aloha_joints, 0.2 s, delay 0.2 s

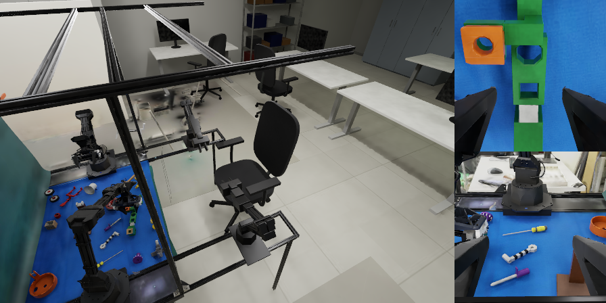R joints 0 -53 69 -2 -15 0, 4 -179 299, 1 100 -4, 100 0 2, 66. L joints -22 19 7 -1 62 -9, -162 85 83, 2 8 -100, -98 22 0, 51. Camera -346 1033 1182, -32 -70 -63, -91 42 0
[-0.392, 0.340, 0.120, -0.015, 1.077, -0.160, 0.78, -0.005, -0.931, 1.208, -0.031, -0.258, -0.006, 1.00]

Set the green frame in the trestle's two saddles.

[-0.394, 0.375, 0.158, -0.020, 1.002, -0.158, 0.77, -0.005, -0.931, 1.208, -0.031, -0.258, -0.006, 1.00]
